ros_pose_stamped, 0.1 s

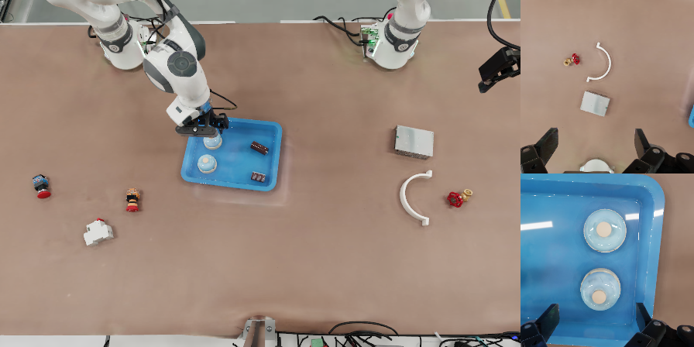R 373 -168 90, -1 0 -100, -3 -100 0, 84. L 508 484 535, -2 4 -100, 9 -100 -4, 84. Camera 865 29 1044, -33 -2 -94, -1 100 -1
right_pose: {position: {x: 0.3735, y: -0.1677, z: 0.0900}, orientation: {x: -1.000, y: 0.014, z: 0.007, w: 0.001}}
right_gripper: {position: 0.0836}
left_pose: {position: {x: 0.5080, y: 0.4840, z: 0.5352}, orientation: {x: -0.999, y: -0.044, z: 0.007, w: 0.022}}
left_gripper: {position: 0.0835}

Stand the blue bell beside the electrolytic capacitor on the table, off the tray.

right_pose: {position: {x: 0.3792, y: -0.1638, z: 0.0898}, orientation: {x: -1.000, y: 0.019, z: -0.001, w: 0.001}}
